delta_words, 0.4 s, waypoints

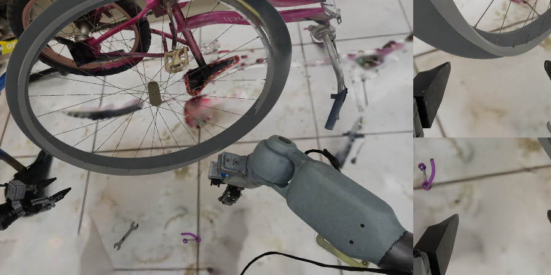R -98 861 254, -47 88 10, 13 -5 99, 76. L -589 843 277, 52 55 66, 85 -20 -50, 79. Camera 1068, -14 89 43, 99 16 0

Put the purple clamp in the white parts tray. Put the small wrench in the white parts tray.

R left 34 down 19 near 29 ccw 4 tipright 3 close 6 L right 31 down 17 near 28 tipnear 6 cw 3 tipleft 6 close 8
